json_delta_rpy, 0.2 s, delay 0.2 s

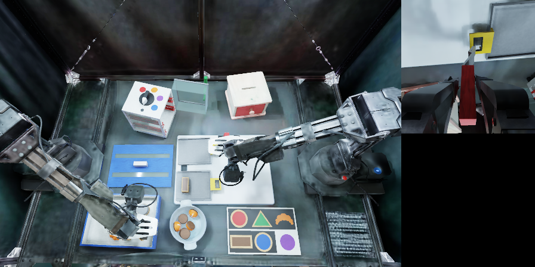R 75 -89 105, 47 10 -88, -2 99 11, 15. L -227 191 81, 0 0 -100, 3 100 0, 33. Camera -255 -14 878, 42 1 -91, 1 -100 -1

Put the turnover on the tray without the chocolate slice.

{"right": {"position": {"x": -0.3, "y": -1.1, "z": 6.8}, "rotation": {"roll": 0.6, "pitch": 0.0, "yaw": -0.1}, "grip": 0.00}, "left": {"grip": 0.37}}
